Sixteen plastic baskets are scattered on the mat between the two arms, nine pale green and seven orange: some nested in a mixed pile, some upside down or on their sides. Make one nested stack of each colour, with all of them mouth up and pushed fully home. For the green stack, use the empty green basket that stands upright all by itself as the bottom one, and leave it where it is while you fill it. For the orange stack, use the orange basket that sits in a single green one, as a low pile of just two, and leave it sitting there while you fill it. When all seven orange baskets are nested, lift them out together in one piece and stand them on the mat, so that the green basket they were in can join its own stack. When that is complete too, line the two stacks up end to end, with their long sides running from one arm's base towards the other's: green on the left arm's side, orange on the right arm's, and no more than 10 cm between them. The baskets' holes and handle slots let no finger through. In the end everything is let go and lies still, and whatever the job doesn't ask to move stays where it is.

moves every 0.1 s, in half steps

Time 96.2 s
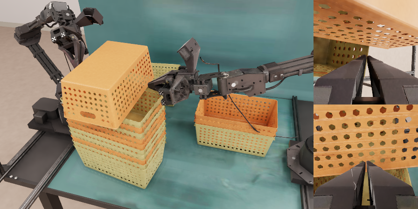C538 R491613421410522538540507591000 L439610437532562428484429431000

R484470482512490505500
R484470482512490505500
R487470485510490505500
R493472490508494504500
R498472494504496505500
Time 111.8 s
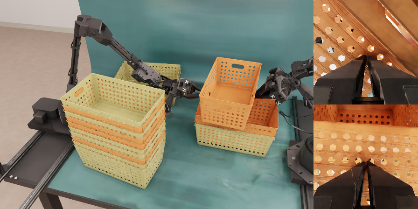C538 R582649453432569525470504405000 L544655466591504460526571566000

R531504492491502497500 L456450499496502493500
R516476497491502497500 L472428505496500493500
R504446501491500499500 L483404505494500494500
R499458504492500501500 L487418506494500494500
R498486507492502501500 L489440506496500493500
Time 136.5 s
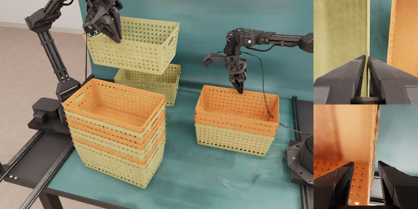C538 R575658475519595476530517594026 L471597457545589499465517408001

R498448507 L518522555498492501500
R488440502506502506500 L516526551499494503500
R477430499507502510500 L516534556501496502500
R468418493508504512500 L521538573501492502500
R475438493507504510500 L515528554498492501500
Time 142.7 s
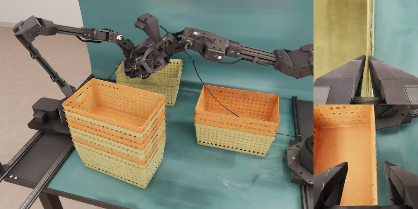C538 R479616442427563526542512590040 L484667516544589507481516403001

R501560504
R504554507
R508552504502498499494
R508556504502498499494
R508554506500500500491
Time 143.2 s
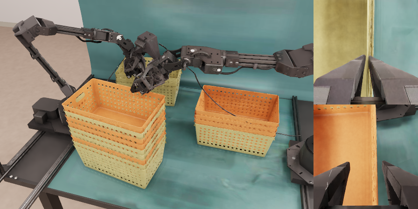C538 R478630442427564525541511590034 L484667516544589507481516403001

R506542506500500500494
R509518508
R508502506
R508494506
R508492506
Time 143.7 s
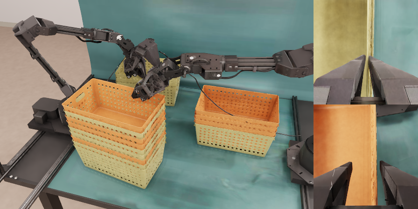C538 R478634442427564525541511591030 L484667517544589507481516403001

R509494508
R506492504
R503498503500500500470
R503500501500500500470
R502502499500500500484
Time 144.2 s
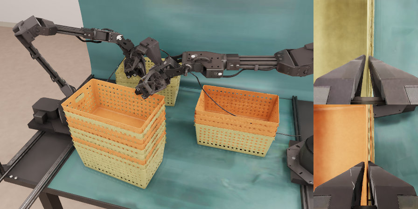C538 R479633443427563526542511590002 L484667516544589507481516403001

hold
R499502496
hold
R499484496
R500470500
R500450500
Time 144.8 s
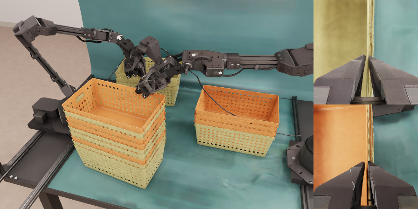C538 R480632443428564526542511590002 L484667516544589507481516403001

R497434499
R496408499
R496394499
R496400499
R493416498
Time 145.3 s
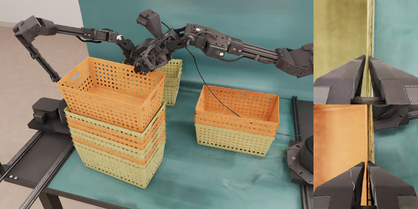C538 R480611443427563526542511590002 L484667516544589507481516403001

R493450498
R494484500
R491504497
R491508499
R491508499
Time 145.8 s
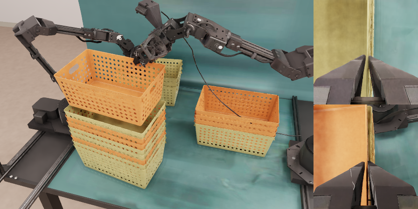C538 R480606443427563526542511590002 L484667516544589507481516403001

R491508499
R494504500
R495504497
hold
hold
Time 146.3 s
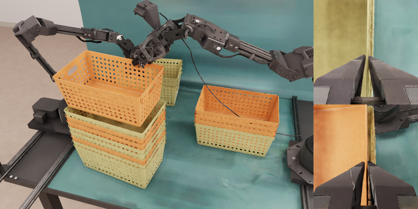C538 R479606443427563526541511590002 L484667516544589507481516403001

hold
hold
R525490513
R550476524498496501499
R555470527
R567460533496500506499
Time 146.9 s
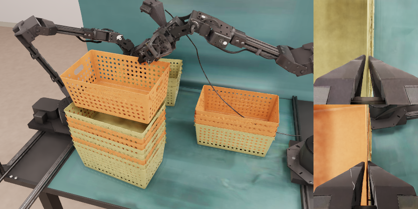C538 R485605445427564523539512591002 L484667516544589507481516403001

R574464533495498504499
R581464531495496504499
R564470524
R565478525
R571486526499498503499
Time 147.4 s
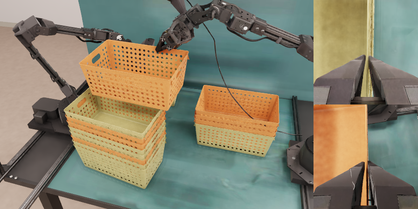C538 R499600451426564520537514592002 L483667516544589507481516403001

R580486527498496501499
R565488525
R567494525496500501499
R572502521496498501499
R581500524498496501499
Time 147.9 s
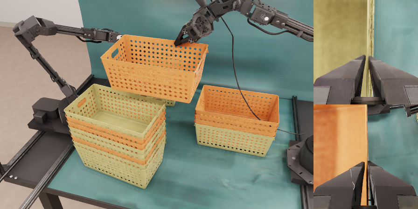C538 R514598457425563518534514593002 L483667516544589507481516403001

R564500524
R561506520 L500500500500500500526
R569512518 L500500500500500500526
R579514519496498499499 L502500499500500500519
R561512520
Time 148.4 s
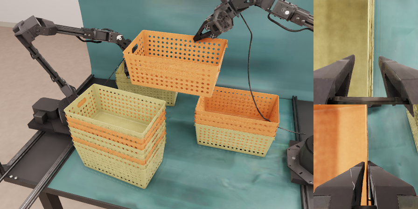C538 R529597462424563517533514594002 L483667517544589507481516403026

R560516518 L500480500
R567522514 L500460500
R579524517496498499499 L503442501
R560520517 L503450501
R559526515494500500499 L502444493
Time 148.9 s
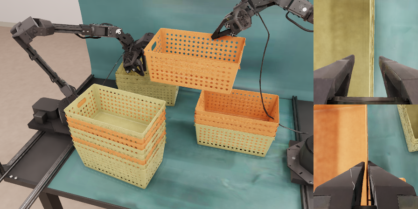C538 R543599466424562517532513594002 L483660516543590506481516403026

R562534512493498498499 L501434483
R574536514493500498499 L502422474500502500500
R557530513493502498499 L502438479
R556534510493502498499 L499450465501504502505
R560540510493500498499 L497452451501504502505
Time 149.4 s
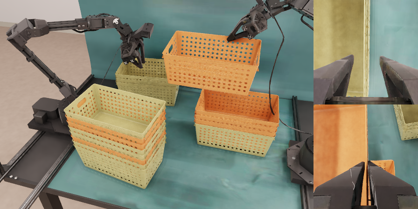C538 R557602469424563517531512594002 L482648511541591506481515403029

R572546515491500499499 L496448434501506502500
R554538512492500501499 L496458449
R552542511492500501499 L494462449501506502500
R554550506492500501499 L492462444501504504500
R566556510490500501499 L493460431501506504500
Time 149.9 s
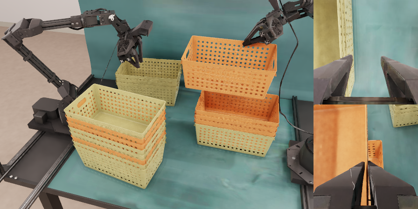C538 R571609472424563517530511595002 L480641499538592504477514404031

R551546509490502501499 L493470446501506502500
R542552506490500501499 L493470446501506502505
R537562503490498503499 L489468440499502504505
R544572505490500503499 L488464422499506504500
R529554505489502504499 L491474446501506502500
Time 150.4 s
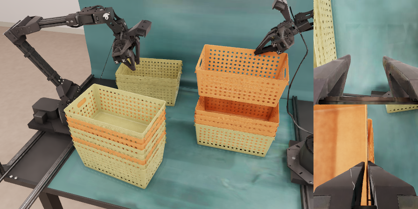C538 R582618474425563518531510595002 L478636484535594502473512405035

R511546501489502504499 L490474449501506502500
R499550496490500503499 L488474443501502504500
R497558497490500503499 L486470423501506504500
R496542499490500503499 L491480446501506502500
R496542499490500503499 L492480448501506502505
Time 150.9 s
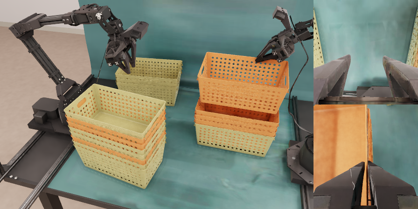C538 R584625474425564517531511594002 L475631472533594501469511406036

R493546498491500505499 L490480442501502504505
R495554497491500505499 L484476423502506506500
R496542499490500503499 L489482445
R496546499490500503499 L488484449
R496552499489500504499 L487482441501500502500
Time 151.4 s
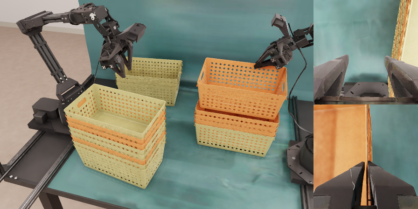C538 R583632474424563518530510595002 L471628460530595500467510406040

R496562499489502504499 L481482422501506504500
R497548499489502504499 L487486445
R496552499490502503499 L485488448
R495562497489500504499 L485486440503500501500
R497574497489500504499 L479484421503504501500
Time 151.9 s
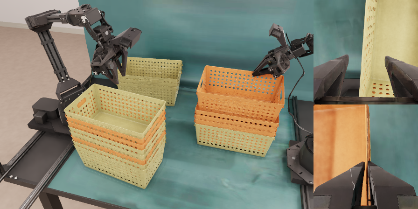C538 R583641474424563518530510595002 L467625446527596500465510407040

R496556495489502504499 L485488446
R496556495489502504499 L485490448500504500500
R496564495489502504499 L483488440501502502500
R496574495489502504499 L474488424
R496554495490502503499 L481490447
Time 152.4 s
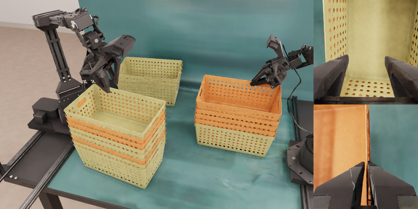C538 R583651474424563517531511595002 L463624432525597500462509408040

R498536494490502501499 L481490447502502499500
R498522494490502501499 L482490445502500499500
R498520492490500501499 L476490438
R498518492490500503499 L479492446502504499500
R498520492490500503499 L490492468
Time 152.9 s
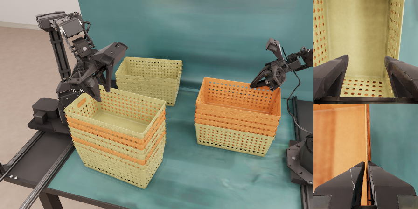C538 R583653474424563517531512594002 L458623420523597500460510409040

R498514492492500502499 L492492475
R499506496 L493492477
R499504496 L490492474
R499502496 L491492478
L492492482
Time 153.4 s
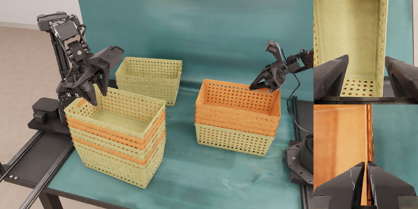C538 R583654474424563515531514594002 L457623416523597501460510409040

L495494485499500498500
L495492483
L493492483
L494492487
L496492493
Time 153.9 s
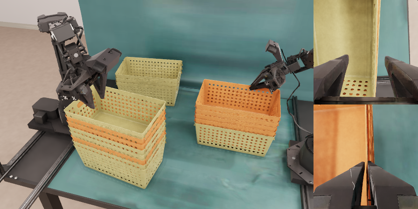C538 R583654474424563515531515594002 L456623413523597500459510409040

L499494496
L500492500
L500492500
L500494500
L499494498
L500496500
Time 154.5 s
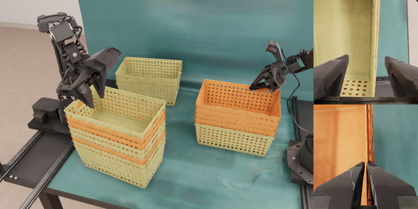C538 R583654474424563515531515594002 L455622412524597500459510409040

hold
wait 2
L501528502
L500560500
L499558503
L497560505501500502494
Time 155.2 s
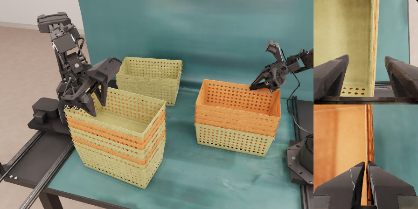C538 R583654474424563515531515594002 L456630412524597501460511409039

L497568505501500502494
L498564507501500502492
L497550505501500502495
L498528507
L500512506
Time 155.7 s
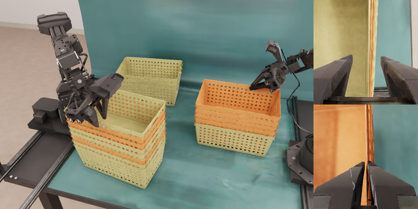C538 R583654474424563515531515594002 L456640411524597501459511409031

L500506506
L499504509
L499504509
L498502507
L502500506498500501470
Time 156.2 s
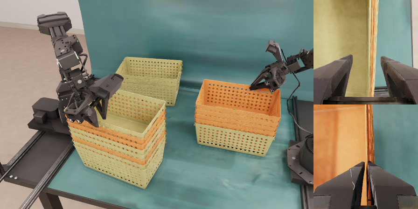C538 R583654474424563515531515594002 L455640412523597501459511409024

L501500504500500500470
L501500504500500500483
hold
hold
hold
L501486502
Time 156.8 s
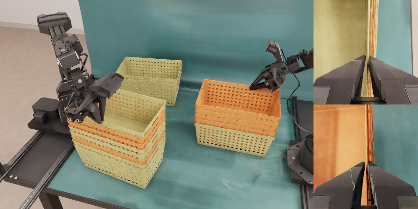C538 R583654474424563515531515594002 L455640412523597500459510409001

L503470501
L502448499
L503434497
L503414495
L502400493
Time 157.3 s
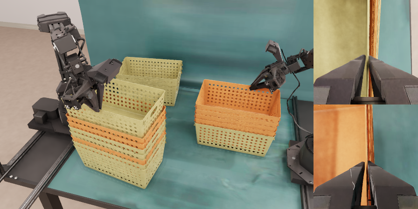C538 R583654474424563515531515594002 L455628413523597501460510409001

L504398492
L502404493
L502440493
L500472494
L502492493
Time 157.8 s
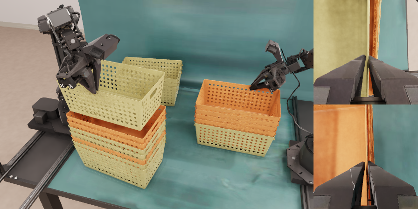C538 R583654474424563515531515594002 L455614413523597501460510409001

L502498493
L500498494
L501500491
L500498494
L499498496
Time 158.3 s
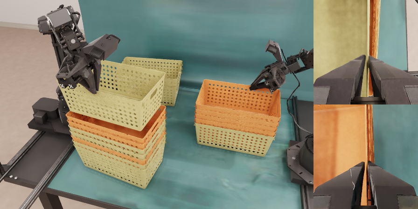C538 R583654474424563515531515594002 L456614412523597501460510409001

hold
hold
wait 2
R498498501500500500526 L509488527502498499500
R500500500500500500526 L516478551
R500500500500500500518 L519476553501496497500
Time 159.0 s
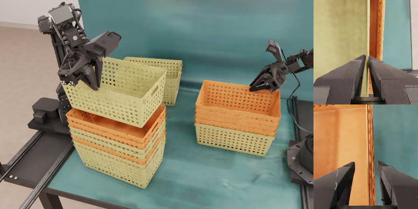C538 R583654474424563515531515594025 L457612416523597502459512409001

R500482500 L523474566501494497500
R500464500 L521478573504494499500
R501450502 L525478584504494499500
R501460502 L519486565502494499500
R492456502 L519492565502494499500
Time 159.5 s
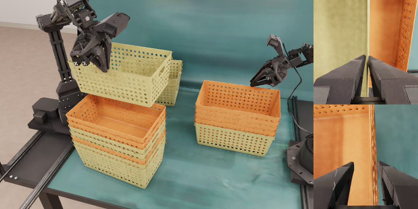C538 R583648473424563515531516594026 L462607430525597503462513409001

R485446500 L519498572504494501500
R477436499 L525496584504492501500
R480452496 L519500565503494501500
R469458495501496497500 L516506564503494501500
R458460494 L518510570503494503500
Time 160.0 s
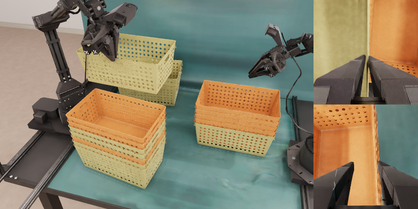C538 R579638473424563515532517593026 L466605444525597506464515408001

R447454492 L524510581501492502500
R459466496 L518510563501492502500
R455472498501500497506 L515512560501494502500
R445476499501500497506 L516516564501496502500
R432472492 L521518579501492502500
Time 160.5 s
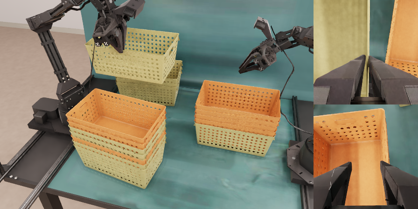C538 R569632471425565514532517593031 L471606459525597507468515407001

R448476494 L517518560501492502500
R448480496503498497500 L515518560501494502500
R442480495 L514522565499496503500
R430480491 L519524578498492501500
R445482492 L514520558498492501500
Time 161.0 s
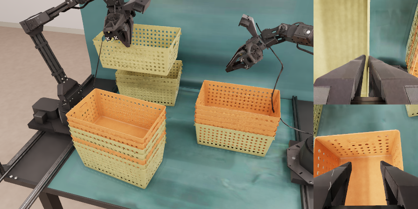C538 R557630469426566512531517593031 L475609474525597509472516405001

R446482494504500501505 L514522556499494503500
R442482495504502499505 L516526562499496503500
R429480489 L519530578501492502500
R444482489 L513524559499492503500
R445482492 L511524555498494501500
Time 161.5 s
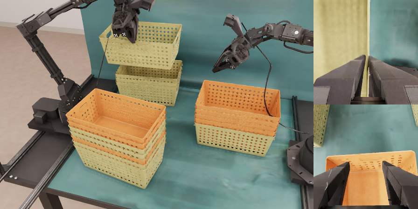C538 R545628467428568513532517593036 L478612488524597510475516404001

R441482494 L513528561498494501500
R429480489 L516532577498492501500
R444482489 L510528558499492503500
R446482488 L511536555499494503500
R439482488505502503500 L514542558497496503500
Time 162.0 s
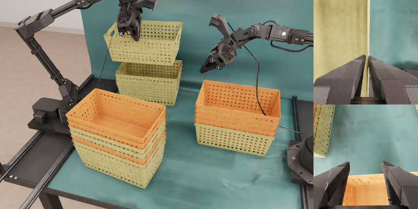C538 R534627465428568513533517593036 L480616501525596511478517404001

R428482485 L517548572497494503500
R445478486506500504500 L511538555497492503500
R441480487507500502506 L511548547496494501500
R430478485506502504506 L510560545
R424478480508500504500 L509564549
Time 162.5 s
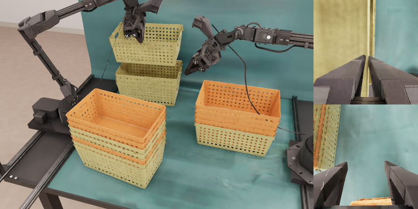C538 R521627462429569515535517592041 L483625514524596512481517403001

R423478474508498506500 L506564532
R419478477508500506500 L504562513
R424476478508500506500 L503556501
R423476474508500506500 L501552497
R420476473508502506500 L499552498
